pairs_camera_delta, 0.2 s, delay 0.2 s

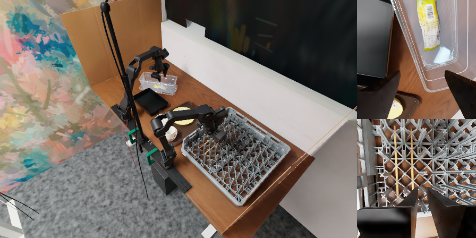R 205 102 1143, 28 56 78, 63 50 -59, 13. L -133 -335 1563, 13 68 72, 53 -66 53, 66. Camera 1100, 0 -67 -75

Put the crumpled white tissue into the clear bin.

R: position x=+0 y=+0 z=+0 grip=-1 | L: position x=+22 y=+64 z=-58 rotation rx=+8.7 ry=+17.7 rz=+25.2 grip=-1
